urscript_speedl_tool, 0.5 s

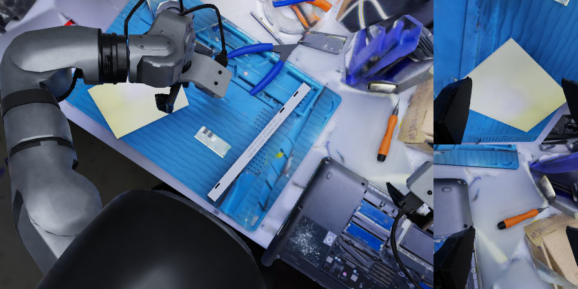R 300 623 62, -27 73 63, 63 -37 69, 79. L -74 692 208, -8 99 -14, -32 -15 -94, 78. Camera 752, 0 99 16, 100 0 0

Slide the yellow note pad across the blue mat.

speedl(in_tool([0.000, 0.000, 0.000, 0.00, 0.00, 0.00]), a=5) # right
rq_move(1) # right
speedl(in_tool([0.001, -0.010, 0.028, 0.03, -0.01, -0.02]), a=5) # left
rq_move(0) # left
